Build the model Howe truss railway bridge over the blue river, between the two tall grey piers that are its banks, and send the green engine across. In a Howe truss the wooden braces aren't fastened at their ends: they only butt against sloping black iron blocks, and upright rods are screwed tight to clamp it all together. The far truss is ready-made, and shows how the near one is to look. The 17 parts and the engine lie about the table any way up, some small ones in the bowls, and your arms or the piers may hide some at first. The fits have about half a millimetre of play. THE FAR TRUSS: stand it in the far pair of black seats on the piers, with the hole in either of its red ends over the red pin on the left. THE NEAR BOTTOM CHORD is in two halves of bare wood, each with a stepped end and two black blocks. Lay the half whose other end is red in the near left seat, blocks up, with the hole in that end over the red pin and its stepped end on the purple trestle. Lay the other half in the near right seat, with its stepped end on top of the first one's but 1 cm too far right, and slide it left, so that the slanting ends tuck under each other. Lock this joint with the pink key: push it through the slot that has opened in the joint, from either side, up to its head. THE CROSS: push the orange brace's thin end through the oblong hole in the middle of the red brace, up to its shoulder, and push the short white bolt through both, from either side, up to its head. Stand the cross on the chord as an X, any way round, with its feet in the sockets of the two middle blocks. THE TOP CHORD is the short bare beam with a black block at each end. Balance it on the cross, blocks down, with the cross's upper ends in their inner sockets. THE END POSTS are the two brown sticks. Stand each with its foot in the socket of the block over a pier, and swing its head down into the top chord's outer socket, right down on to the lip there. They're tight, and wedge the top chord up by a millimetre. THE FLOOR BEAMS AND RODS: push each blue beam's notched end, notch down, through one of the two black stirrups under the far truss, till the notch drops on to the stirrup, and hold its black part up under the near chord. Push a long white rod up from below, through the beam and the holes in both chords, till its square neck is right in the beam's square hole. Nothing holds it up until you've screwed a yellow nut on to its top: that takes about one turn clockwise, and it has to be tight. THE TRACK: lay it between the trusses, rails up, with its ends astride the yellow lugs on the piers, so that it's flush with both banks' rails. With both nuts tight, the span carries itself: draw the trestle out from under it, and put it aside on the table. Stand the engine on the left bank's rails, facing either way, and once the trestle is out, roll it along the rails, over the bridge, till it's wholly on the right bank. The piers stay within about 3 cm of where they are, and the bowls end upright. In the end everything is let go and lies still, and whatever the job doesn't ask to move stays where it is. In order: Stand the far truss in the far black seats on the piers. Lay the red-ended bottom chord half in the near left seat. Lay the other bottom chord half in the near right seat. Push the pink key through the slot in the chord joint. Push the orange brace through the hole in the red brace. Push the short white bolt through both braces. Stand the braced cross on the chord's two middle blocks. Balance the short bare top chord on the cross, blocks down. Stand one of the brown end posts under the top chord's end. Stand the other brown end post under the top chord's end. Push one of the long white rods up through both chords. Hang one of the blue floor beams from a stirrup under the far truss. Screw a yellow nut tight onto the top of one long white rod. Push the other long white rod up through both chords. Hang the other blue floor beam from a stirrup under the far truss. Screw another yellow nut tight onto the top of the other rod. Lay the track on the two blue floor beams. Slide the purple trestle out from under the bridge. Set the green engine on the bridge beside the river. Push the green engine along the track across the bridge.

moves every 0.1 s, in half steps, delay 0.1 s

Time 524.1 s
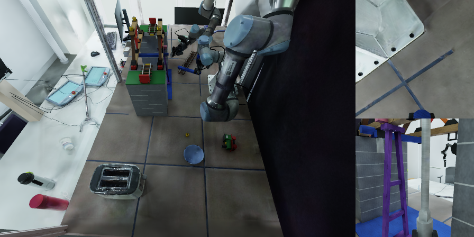C555 R487710574432517429428500569019 L545712516502599516441514421021

L304408623489436523490
L283368628491428527490
L343394591493448520490
L325356596493440524490
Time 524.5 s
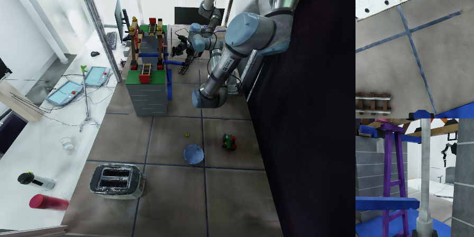C555 R487710574432517429428500569019 L520701532488599510465505407021

L321328592495436526490
L356356572497448520490
L365350563497450520490
L396376546499462516490
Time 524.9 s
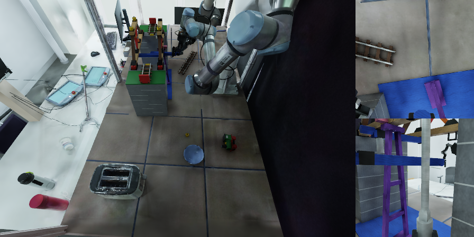C555 R487710574432517429428500569019 L498681544476597503491501400021

L430410530499472512490
L455442519498482508490
L476470509500490504490
L488486505
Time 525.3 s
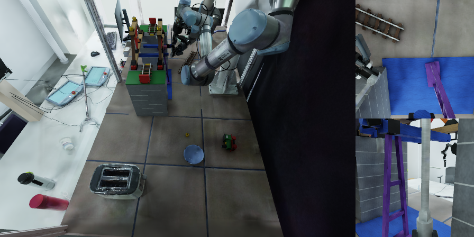C555 R487710574432517429428500569019 L490671547471596500501500400021

L494494502
L496498500
hold
hold
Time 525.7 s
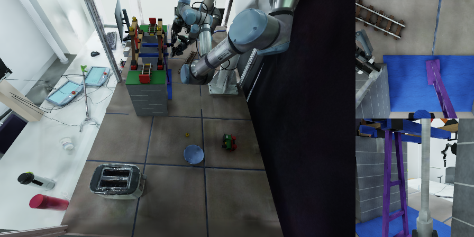C555 R487710574432517429428500569019 L489670548471596500503500400021

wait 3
L500504500500500502490
L500506500502502506490
L500506500502502506490
L502506500
L504504500
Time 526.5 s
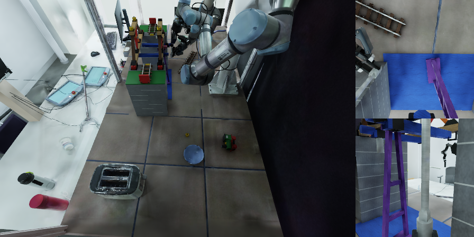C555 R487710574432517429428500569019 L489670547469595500502501400021

L504502500
hold
hold
hold
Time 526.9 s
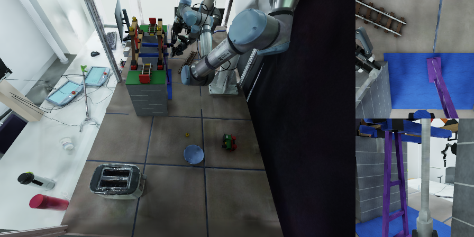C555 R487710574432517429428500569019 L489671547468595501502501400021

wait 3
L494500500
L490500499
L486500499
L482498499
L482496499
L484496499
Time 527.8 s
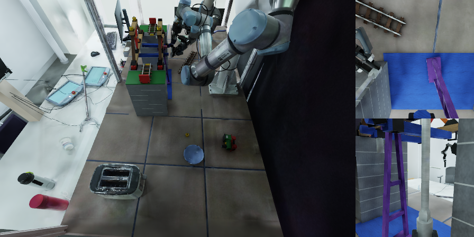C555 R487710574432517429428500569019 L488671547469595501502501400021

L484496501
L486494501
L486494501
L488494501
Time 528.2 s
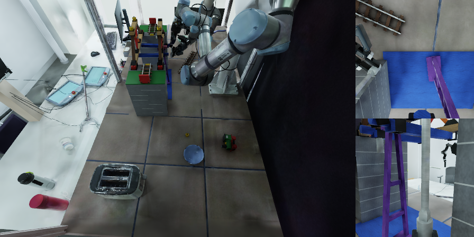C555 R487710574432517429428500569019 L487671547469595501502501400021

L488494501
L488494501
L488496501
L488496501
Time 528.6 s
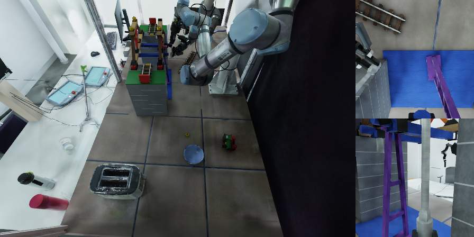C555 R487710574432517429428500569019 L486671547469595501502501400021

L488496501
L488496501
L488496501
L488496503
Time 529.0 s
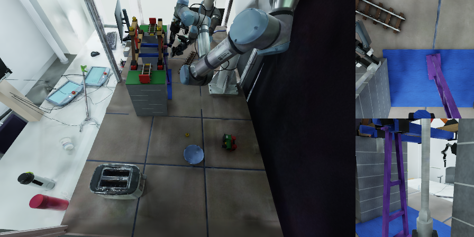C555 R487710574432517429428500569019 L485671547469595501502501400021

L488496503
L490496503
L492496500
L494496500
